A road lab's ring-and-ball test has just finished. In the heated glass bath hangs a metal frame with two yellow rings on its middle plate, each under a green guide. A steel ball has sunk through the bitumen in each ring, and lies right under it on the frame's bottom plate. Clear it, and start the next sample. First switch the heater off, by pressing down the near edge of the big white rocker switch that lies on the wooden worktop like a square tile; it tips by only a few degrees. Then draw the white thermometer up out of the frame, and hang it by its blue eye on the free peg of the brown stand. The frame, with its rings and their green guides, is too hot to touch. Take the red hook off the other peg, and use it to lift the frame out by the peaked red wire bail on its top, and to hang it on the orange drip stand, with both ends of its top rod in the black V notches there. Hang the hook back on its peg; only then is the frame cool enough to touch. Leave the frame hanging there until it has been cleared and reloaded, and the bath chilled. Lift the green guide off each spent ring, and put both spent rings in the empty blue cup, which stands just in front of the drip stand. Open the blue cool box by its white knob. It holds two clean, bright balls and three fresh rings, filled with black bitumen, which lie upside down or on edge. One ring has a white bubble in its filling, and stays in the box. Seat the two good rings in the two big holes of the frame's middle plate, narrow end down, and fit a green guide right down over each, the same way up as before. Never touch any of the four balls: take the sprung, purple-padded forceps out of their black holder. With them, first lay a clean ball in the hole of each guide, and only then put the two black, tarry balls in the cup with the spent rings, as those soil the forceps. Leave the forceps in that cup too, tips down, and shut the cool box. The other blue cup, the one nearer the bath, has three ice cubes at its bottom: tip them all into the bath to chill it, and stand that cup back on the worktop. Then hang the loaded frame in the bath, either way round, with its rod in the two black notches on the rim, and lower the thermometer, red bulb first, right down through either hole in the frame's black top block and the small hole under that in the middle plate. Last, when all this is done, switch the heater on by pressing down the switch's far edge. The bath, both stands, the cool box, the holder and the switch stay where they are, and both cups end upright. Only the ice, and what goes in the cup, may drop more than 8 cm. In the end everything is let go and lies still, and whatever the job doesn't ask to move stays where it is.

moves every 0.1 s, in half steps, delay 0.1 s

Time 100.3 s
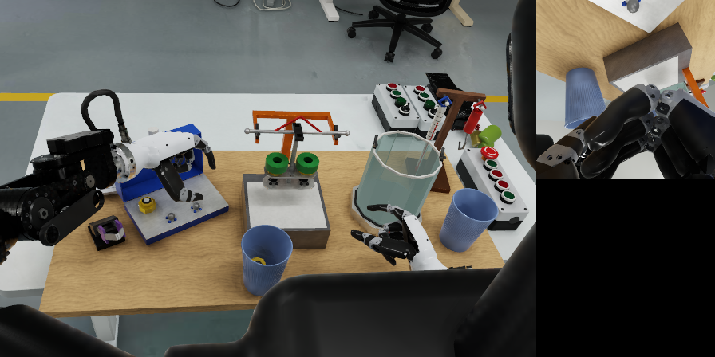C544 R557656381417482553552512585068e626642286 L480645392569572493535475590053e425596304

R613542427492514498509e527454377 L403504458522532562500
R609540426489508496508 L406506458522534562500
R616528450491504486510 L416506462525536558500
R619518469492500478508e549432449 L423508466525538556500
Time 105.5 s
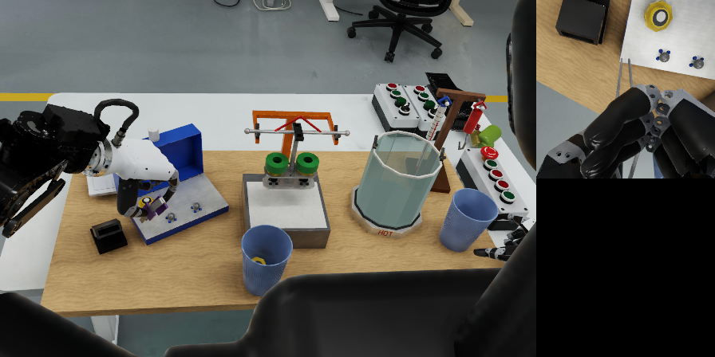C544 R615668395419524554556499583089e651624286 L469649387529593476564500577022e426587307

L546494556480478478512
L519528528493492493500
L502526509
L499508504
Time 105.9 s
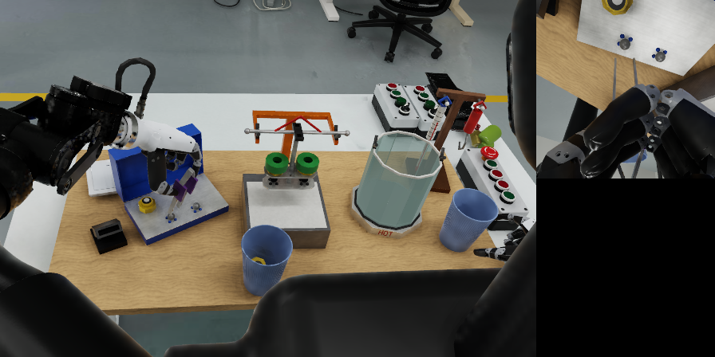C544 R615668395419524554556499583089e651624286 L475650394541586471556502583029e433590318

L497498504
L497498504
L497498504
L495498503
L497498504
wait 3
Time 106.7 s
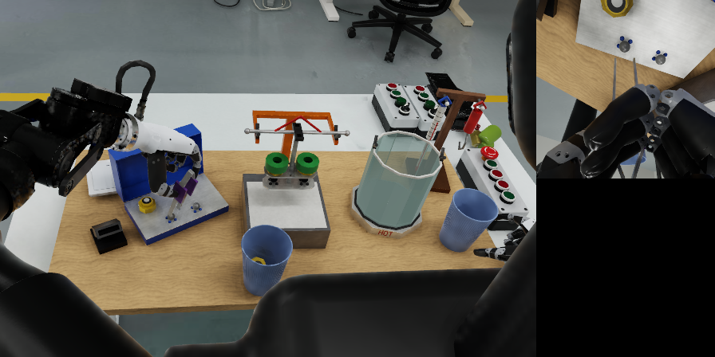C544 R615668395419524554556499583089e651624286 L475651395541586471556501583030e433591318

hold
L496510501
L493520505
L494524501
L496522499
L496520499
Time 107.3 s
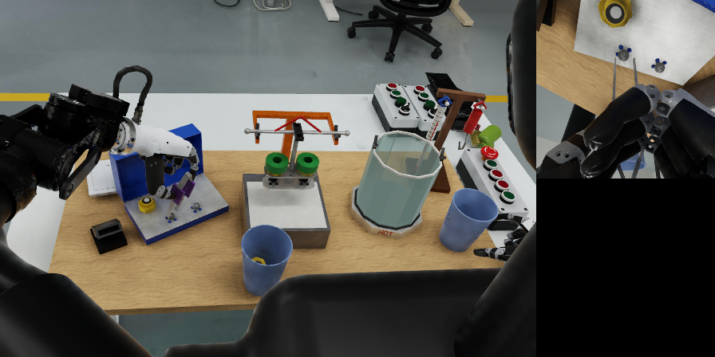C544 R615668395419524554556499583089e651624286 L474654396542586472555501583030e434592319

L498520500
L498512500
L500506498
L500504498500500500467
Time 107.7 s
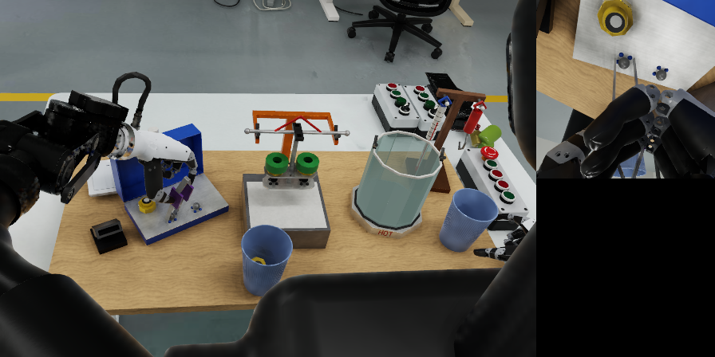C544 R615668395419524554556499583089e651624286 L473656396542586472555501583030e434593319

L500504498500500500467
L500502498500500500477
L500502498500500500477
L500502498500500500477
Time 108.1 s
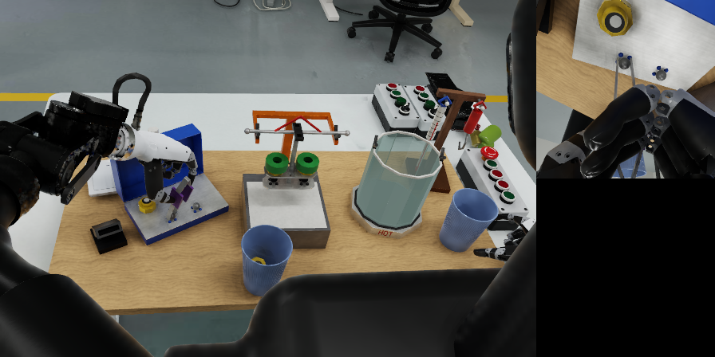C544 R615668395419524554556499583089e651624286 L473656396542586472555501583026e434593319

hold
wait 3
L505484497
L509466496504502501490
L538444485515504505490
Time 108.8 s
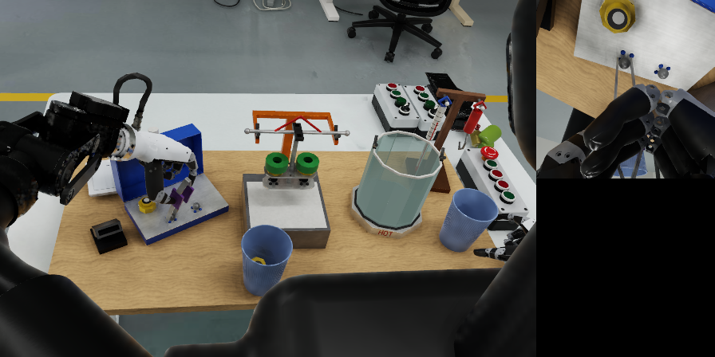C544 R615668395419524554556499583089e651624286 L474654395541587472556501583026e432591317

L564430474524504511490
L585424464526512513490
L591422464523516515490
L599422467517522518490
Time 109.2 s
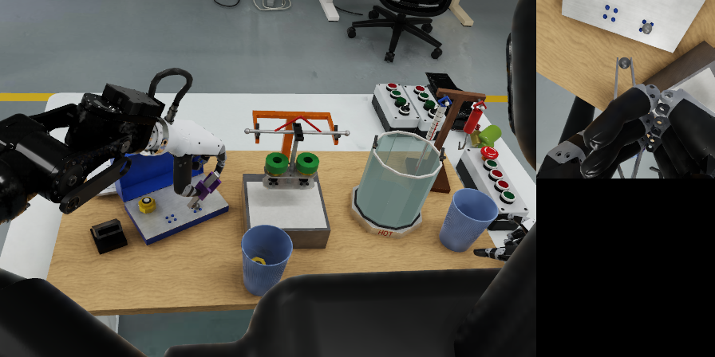C544 R615668395419524554556499583089e651624286 L490641389531594484561493579026e430586314

L604424472512526521490
L611430484509532518490
L616434493505536515490
L616444512502536509490
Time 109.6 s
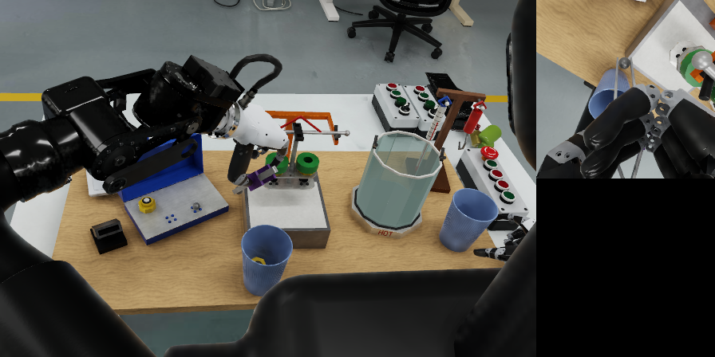C544 R615668395419524554556499583089e651624286 L508630384516597484574499567026e437580321

L620450525502536502490
L603466535501528496490
L591474543502524490490
L541492547501514494490
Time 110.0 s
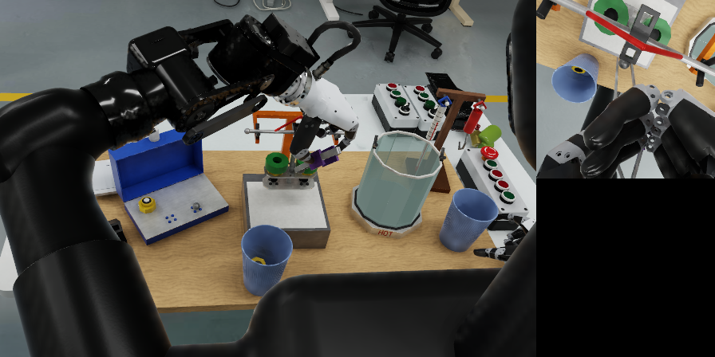C544 R615668395419524554556499583089e651624286 L532621391513597481589497546026e454576334

L503504546502506498490
L492504529
L501500506
hold
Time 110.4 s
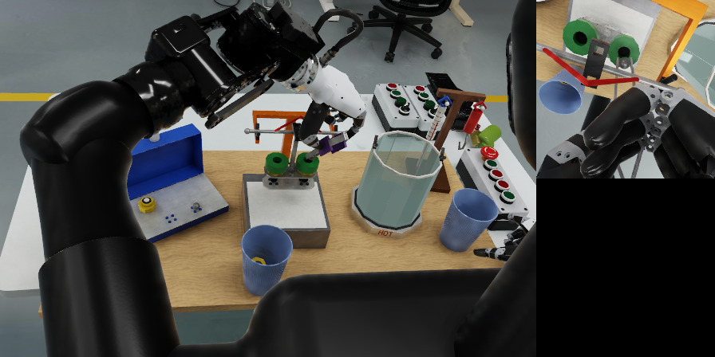C544 R615668395419524554556499583089e651624286 L533622396513597482590496544026e460576337

hold
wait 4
L496506507
L493512515
L494512511498500500514
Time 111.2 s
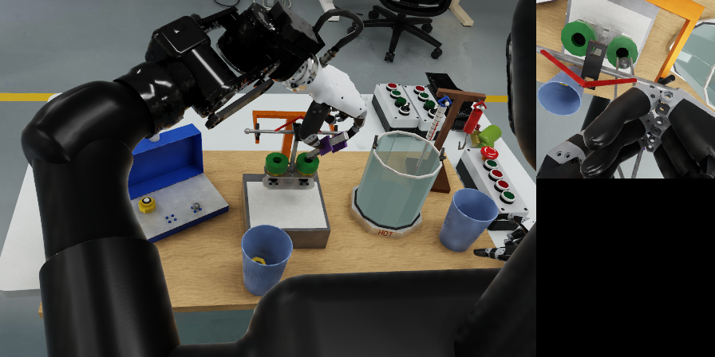C544 R615668395419524554556499583089e651624286 L532623398513598482590496543026e461576337

L498506502498500500511
L500504500500500500507
hold
hold
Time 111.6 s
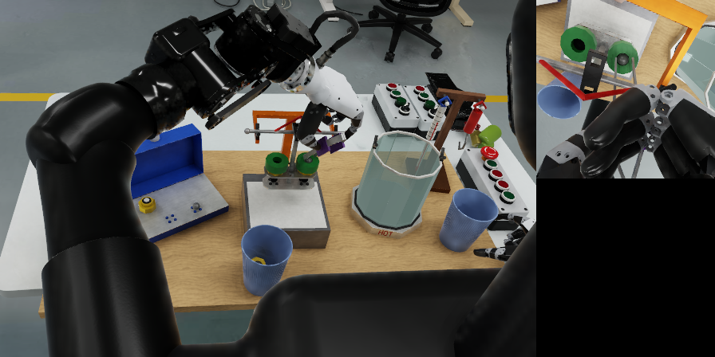C544 R615668395419524554556499583089e651624286 L532623398513597482590496543028e461577337

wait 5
L500492490
L502486482
L497482463500496500500
L492486447500492498500
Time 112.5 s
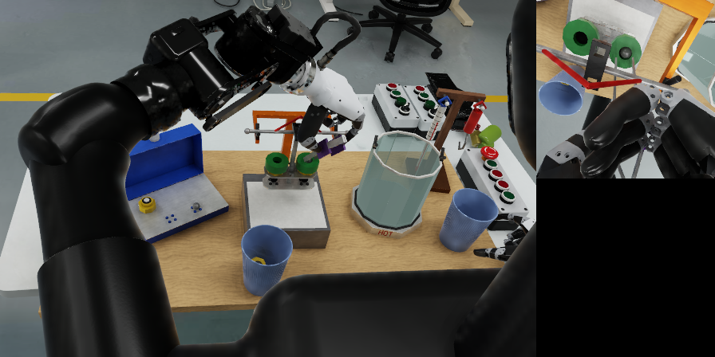C544 R615668395419524554556499583089e651624286 L532622394513597481589496545028e456577335

L449492459495476493500
L409498477492460488500
L384514486489460483500
L379530483488468481500
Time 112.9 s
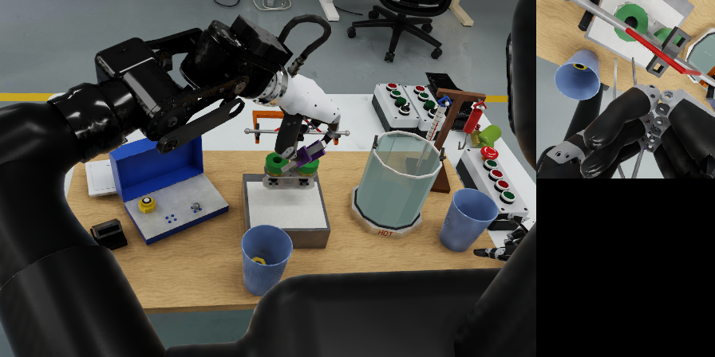C544 R615668395419524554556499583089e651624286 L517621387526595481577492563028e442580326

L381556492488482481500
L390570498486496481500
L399584522482496488500
L411584547483490492500
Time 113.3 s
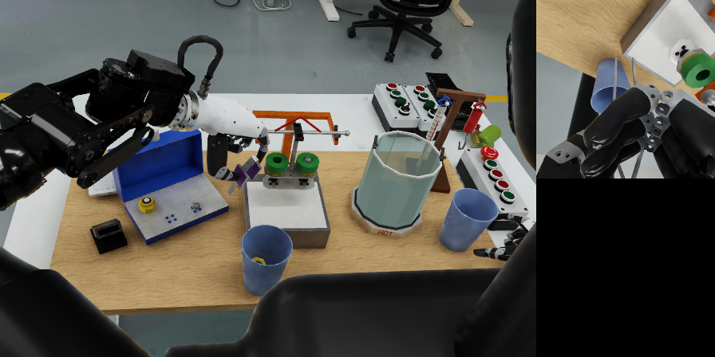C544 R615668395419524554556499583089e651624286 L494634388539589474571489570029e433586318

L439568567486478499500
L455552581489466506500
L481544551493480505500
L496548518498494502500
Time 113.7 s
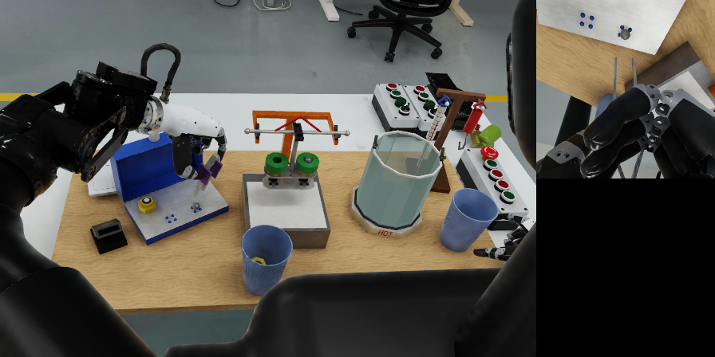C544 R615668395419524554556499583089e651624286 L484646401542587474559496581029e437591322

L502532502
L500512500
hold
hold
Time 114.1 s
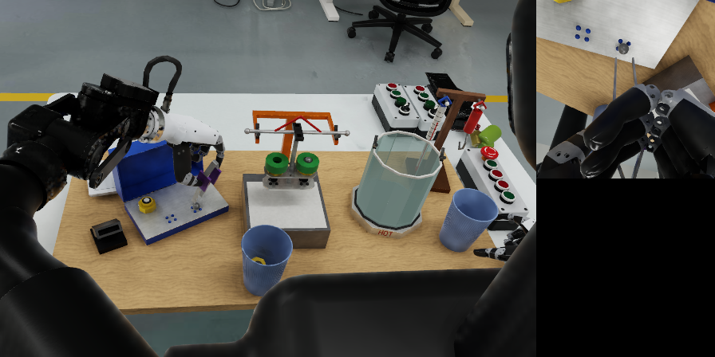C544 R615668395419524554556499583089e651624286 L484650402542587474558496581029e438593324

hold
L502510500
L502522498
L500526498
L498524502
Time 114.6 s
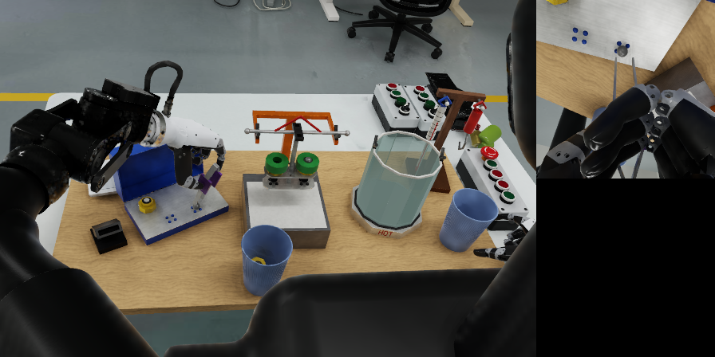C544 R615668395419524554556499583089e651624286 L485654402542587474558496581029e439594324

L498520502
L498520502
L498512502
L500504500
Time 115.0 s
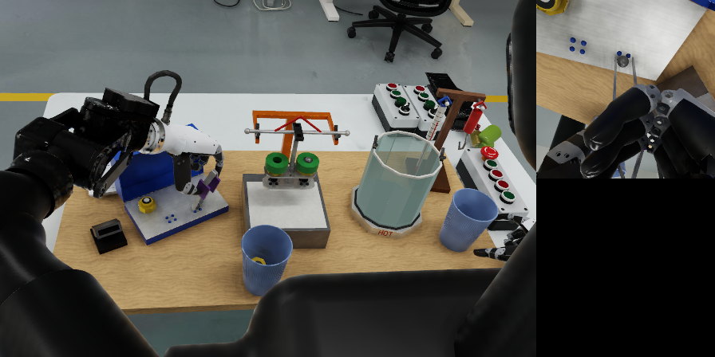C544 R615668395419524554556499583089e651624286 L484657402542587474558496581029e439596325

L500500498498500500469
L500500498498500500469
L500500500500500500478
L500500500500500500478
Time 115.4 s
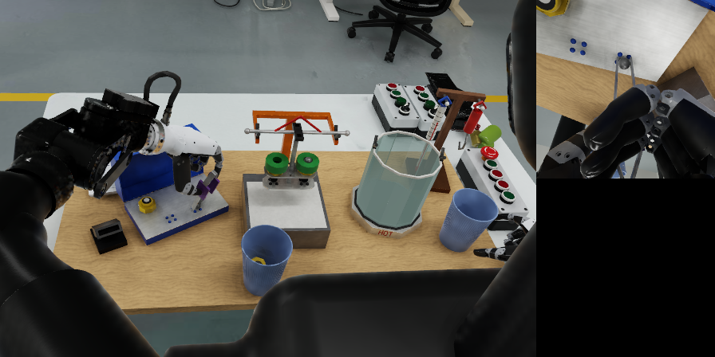C544 R615668395419524554556499583089e651624286 L484657402542587474558496581026e439596325

L500500500500500500478
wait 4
L503482496
L503464495502498500490
L517434477511492498490
L529416457519488498490
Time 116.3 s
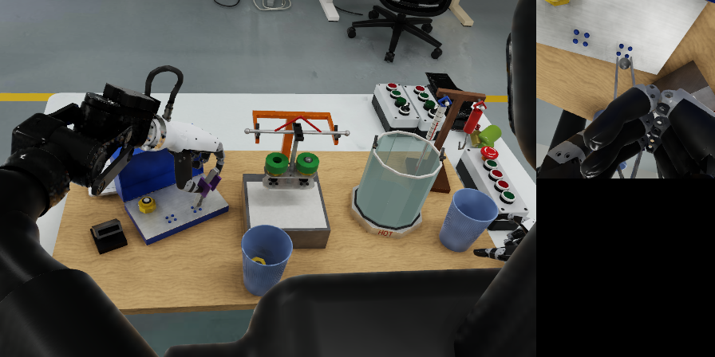C544 R615668395419524554556499583089e651624286 L486650400543588478555494583026e436593321

L542418435520504504490
L548426426516518509490
L567430432521534517490
L580436437524544521490
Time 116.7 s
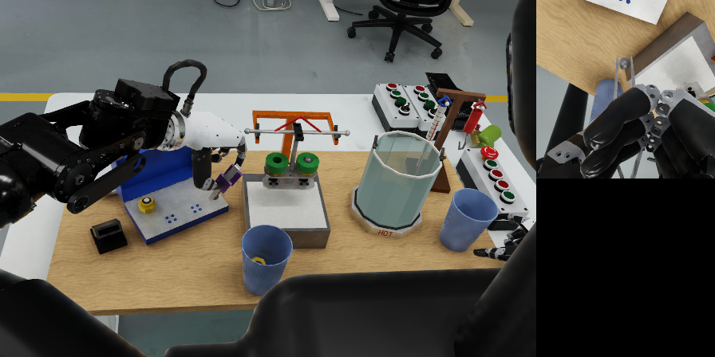C544 R615668395419524554556499583089e651624286 L497635386534593486565487575026e430587314

L599444465531540527490
L611450496539534530490
L606462522538524526490
L590474539534512521490
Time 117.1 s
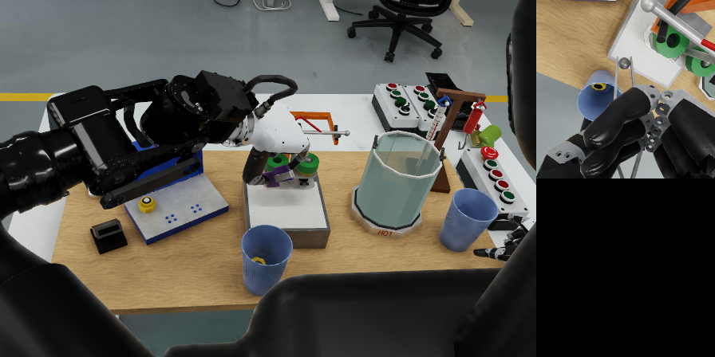C544 R615668395419524554556499583089e651624286 L517626384513599504583487554026e436582321

L543492541518504512490
L504504540505502503490
L490504529e505512505
L498500508
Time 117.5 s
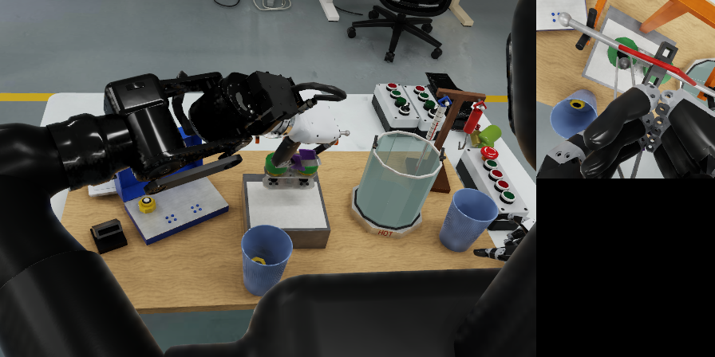C544 R615668395419524554556499583090e651624286 L521626392507599512585488551026e442582327

hold
hold
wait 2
L496508507
L491518513
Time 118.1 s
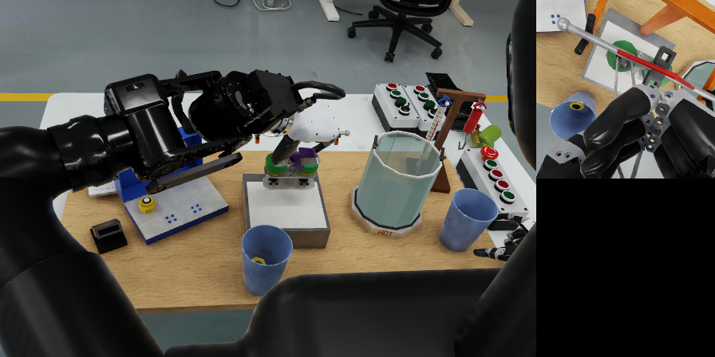C544 R615668395419524554556499583090e651624286 L521626393508599513585487551026e443583328

L493516507500500502514
L498506500500500502512
L500500498500500500508
hold
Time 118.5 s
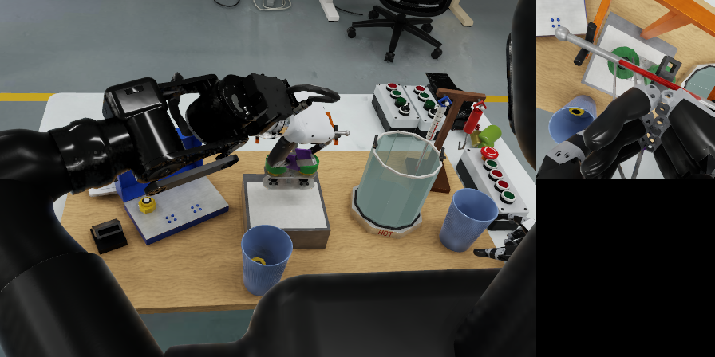C544 R615668395419524554556499583090e651624286 L520628393507599512585488551029e442584328

hold
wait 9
L502494492
L502488482
L506490460504502503500
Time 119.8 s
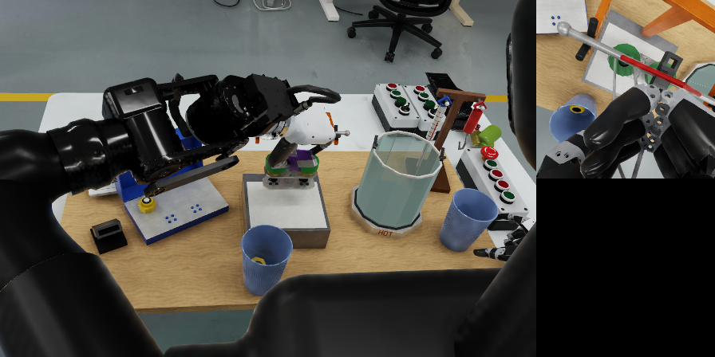C544 R615668395419524554556499583090e651624286 L520627392507599512585488552029e442584327

L512496443505500505500
L529536447519500516500
L541572459533502529500
L544596464530502531500
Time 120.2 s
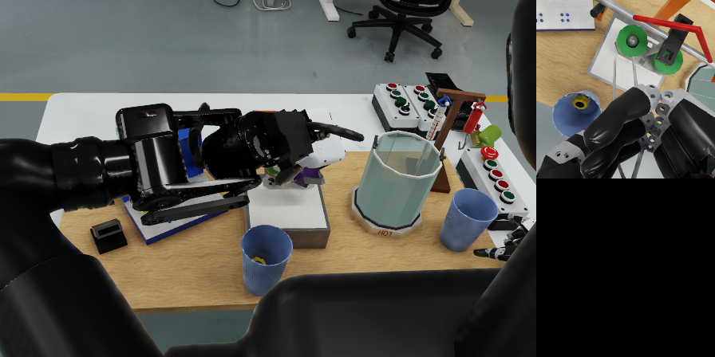C544 R615668395419524554556499583090e651624286 L524632383495596528585490551029e444587329

L535596477530498524500
L513570498516500513500
L494542517503502505500
L485512523e493510494
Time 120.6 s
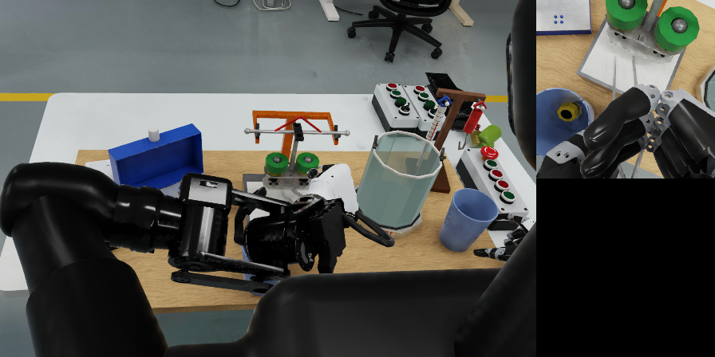C544 R615668395419524554556499583090e651624286 L528646383484590541586492551029e452597333

L493506507e495512495
hold
hold
hold
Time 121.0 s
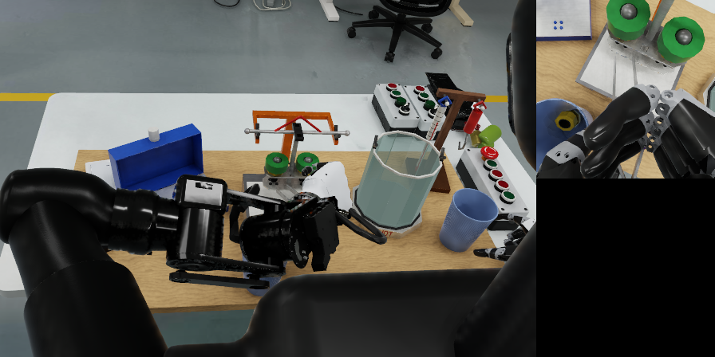C544 R615668395419524554556499583090e651624286 L526646384484590541586492551029e451597333

hold
L496500511
L490502520
L485500523
L485502523
L485502522
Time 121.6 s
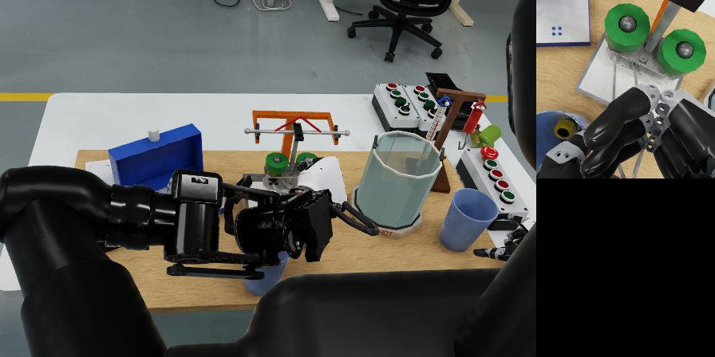C544 R615668395419524554556499583090e651624286 L525647388484590541586492551029e450596332

L485502522
L491500513
L495498505
L500500500500502502468
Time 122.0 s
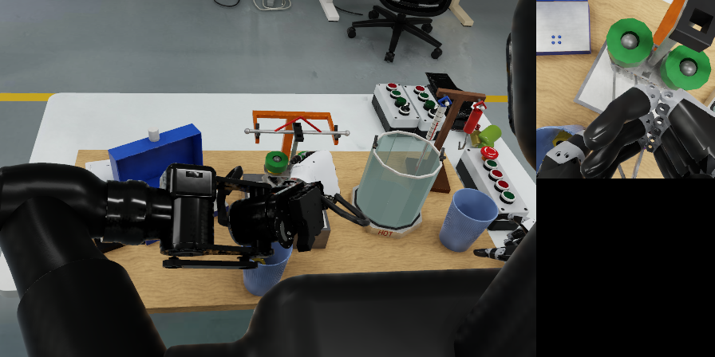C544 R615668395419524554556499583090e651624286 L523647391484590541586492551029e449595332

L500500500500502502468
L500498502500500500477
L500498502500500500477
L500500500500500500477
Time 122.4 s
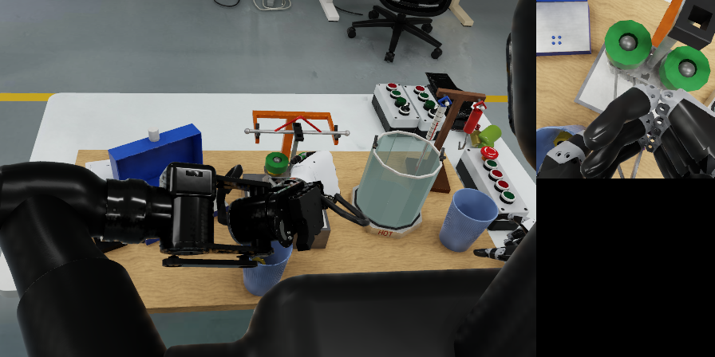C544 R615668395419524554556499583090e651624286 L523647391483590541586493551026e449595332

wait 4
L500496498
L500492498
L502492480
L504494460
L503496445496502497490
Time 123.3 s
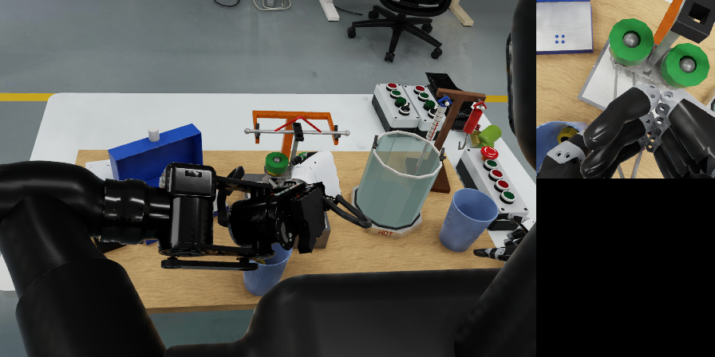C544 R615668395419524554556499583090e651624286 L523646387483590541586493551026e447594331

L498492440493504496490
L482476419473514490490
L468462397457524483490e413450425
L459460412457528483490e417448416
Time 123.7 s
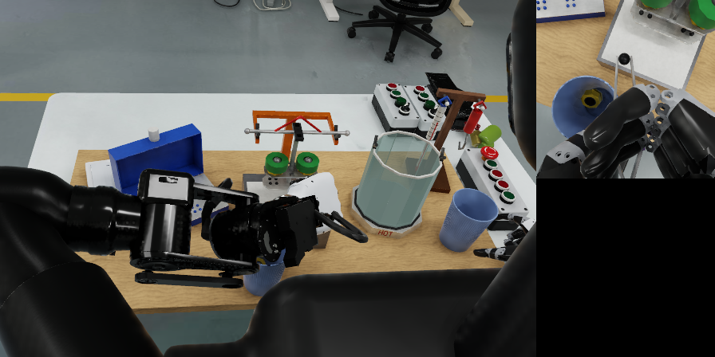C544 R615668395419524554556499583090e651624286 L521643368494597522591496542026e439591324

L461476421454528486490
L472506459473514494490
L487532493492504498490
L497530493496502499514
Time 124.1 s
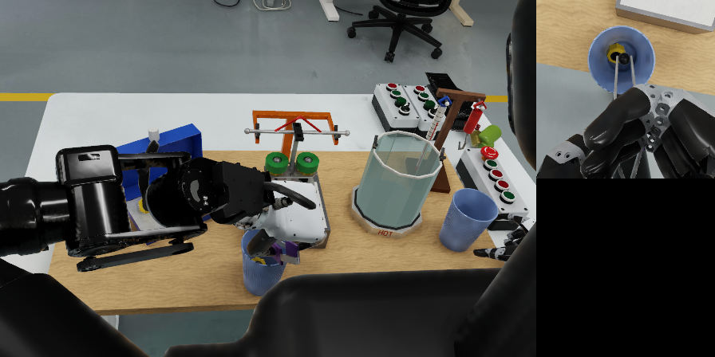C544 R615668395419524554556499583090e651624286 L516642358501600502595498530026e430585314

L498510498498500500512
L500500500500500500508
hold
hold
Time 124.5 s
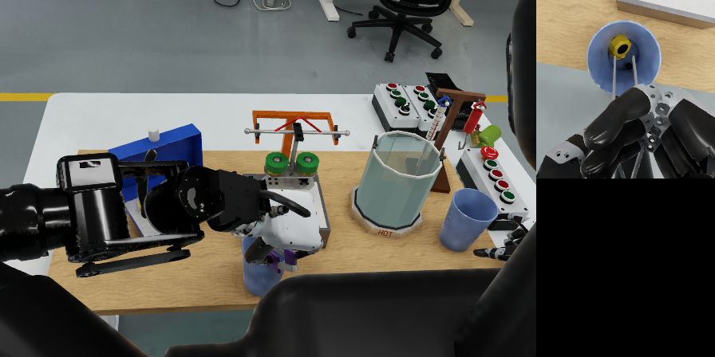C544 R615668395419524554556499583090e651624286 L516645357502600501596498529029e430586314

hold
hold
hold
hold
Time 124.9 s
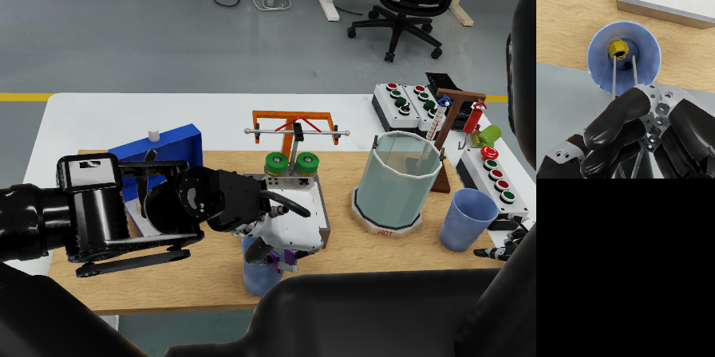C544 R615668395419524554556499583090e651624286 L515645357501600501596498529029e430586315

hold
L504480503
L505460505502498500500
L532466533517490506500
L558484555530482512500
L586504560534482513500
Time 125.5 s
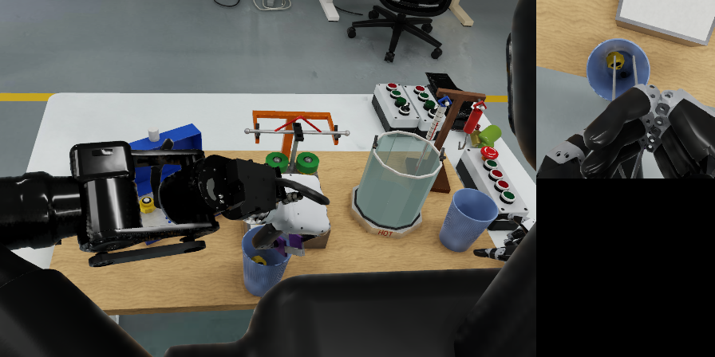C544 R615668395419524554556499583090e651624286 L520639364496599512592499538029e438588322

L596516571536482512500
L596532569531482510500
L590536569527482508500
L558532555517488506500
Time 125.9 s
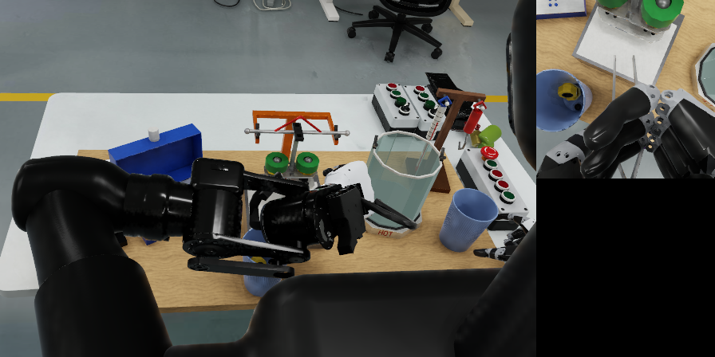C544 R615668395419524554556499583090e651624286 L538643381485592535585494552029e458596336

L525526540507494504500
L505512524
L503504505
hold
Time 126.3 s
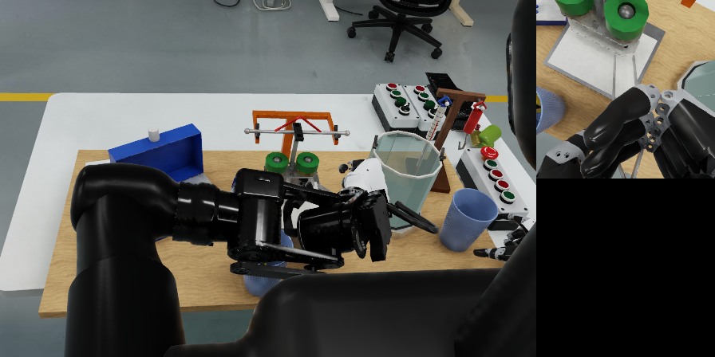C544 R615668395419524554556499583090e651624286 L541646386482591538584494554029e466600339

hold
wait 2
L494502511
L486504520
L481502525
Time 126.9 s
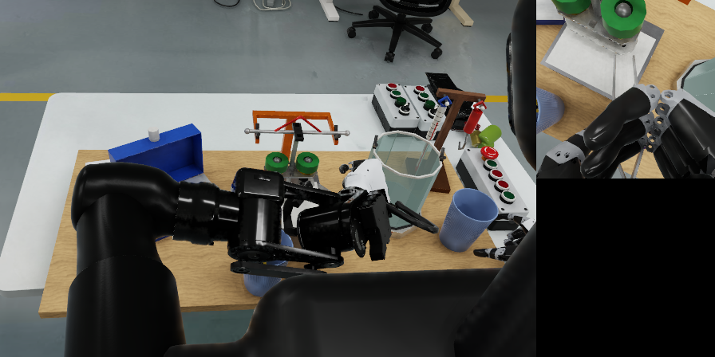C544 R615668395419524554556499583090e651624286 L541647388483591538584494554029e466599339

L483502523
L485500523
L483500521
L489500514
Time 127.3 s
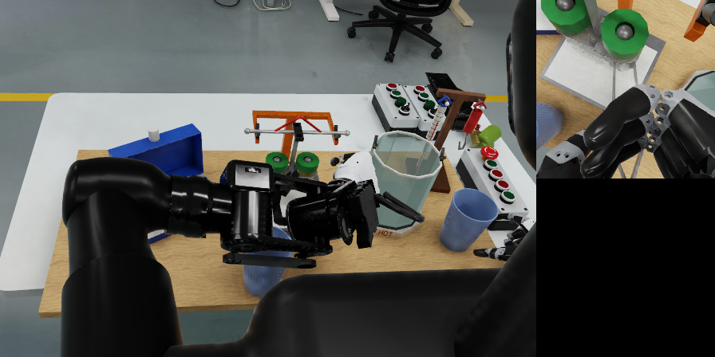C544 R615668395419524554556499583090e651624286 L538647392483591538584494554029e464598339

L495500505
L500498502500502500468
L500500502500502500468
L498498502502500500477e498510498
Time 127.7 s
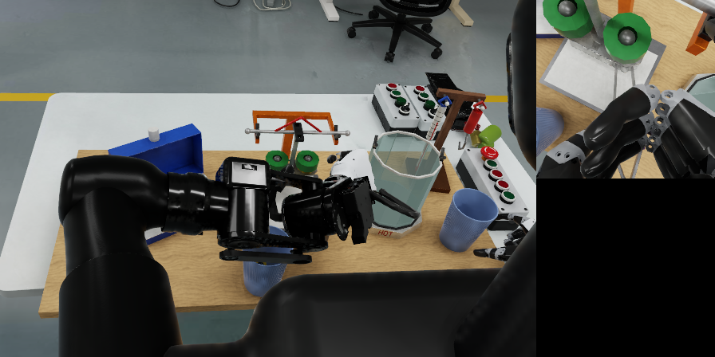C544 R615668395419524554556499583090e651624286 L537647393483591538584494553026e463597338

L498498502500500500477e498510498
L500502498498500500477
hold
hold
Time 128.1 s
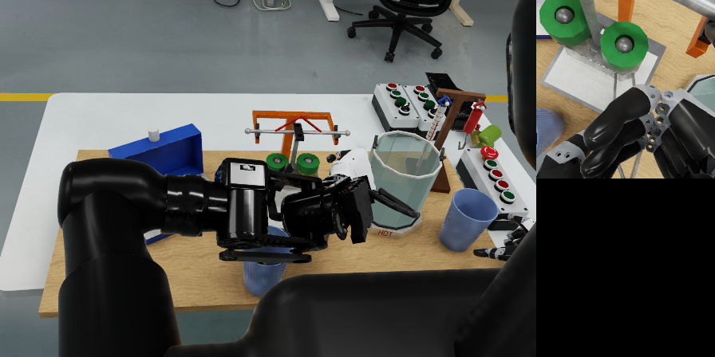C544 R615668395419524554556499583090e651624286 L537647393483591538584494553026e463598338

hold
hold
hold
hold
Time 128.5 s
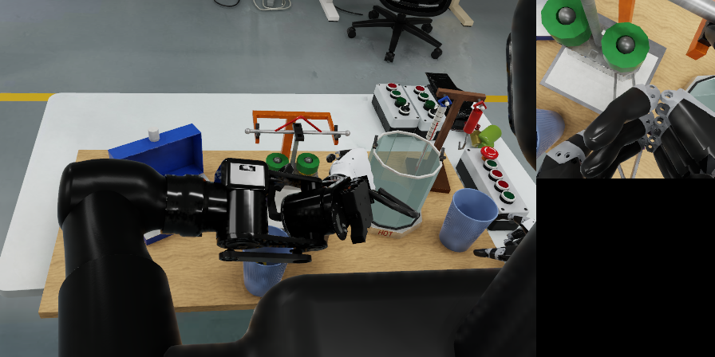C544 R615668395419524554556499583090e651624286 L537647393482591538584494554026e463598338

hold
L500496498
L500492498
L502492478
L504494462
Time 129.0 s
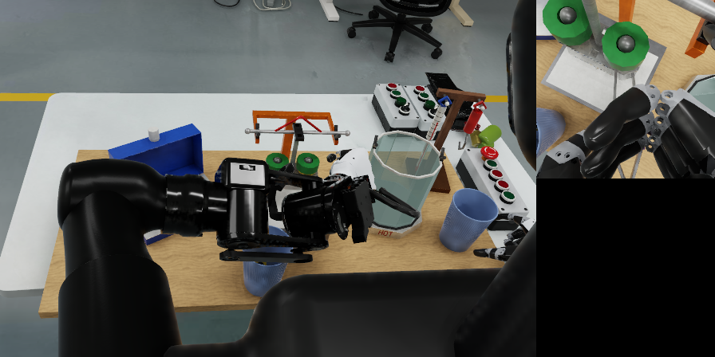C544 R615668395419524554556499583090e651624286 L537646392482591538584494554026e463598338

L500496449493500496490
L497492444487500493490
L472472447463498480490
L452458447439496469490
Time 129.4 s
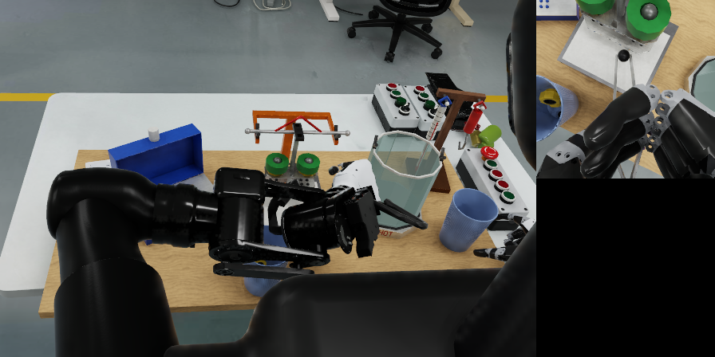C544 R615668395419524554556499583090e651624286 L536645378489597522584498554026e456599335

L437440460439492459490
L437442459440492453490
L432458464440494453490e412466431
L431470467439496451490e428474432
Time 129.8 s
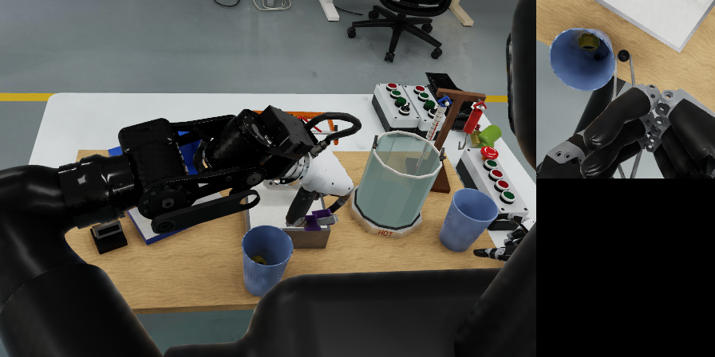C544 R615668395419524554556499583090e651624286 L525634367521594474582497557026e440594325

L436498485448496463490
L448528495459500473490
L469560502477500485490
L481578512495498497490
